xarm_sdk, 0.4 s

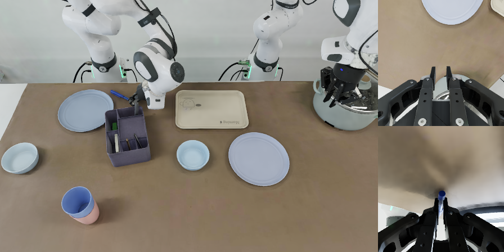R 275 -243 17, -31 -60 -74, 89 -46 0, 9. L 529 424 290, -1 7 -100, -90 -44 -2, 21. Camera 1041 -33 886, -58 3 -81, 3 100 2
right.set_servo_cartesian([275.1, -242.7, 17.1, 179.7, 42.1, 62.3])
right.set_gripper_position(88)
left.set_servo_cartesian([528.9, 424.3, 290.3, -178.7, 3.9, -64.1])
left.set_gripper_position(206)

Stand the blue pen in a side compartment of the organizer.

right.set_servo_cartesian([283.8, -244.4, 97.6, 180.5, 35.3, 65.3])
right.set_gripper_position(2)
left.set_gripper_position(205)
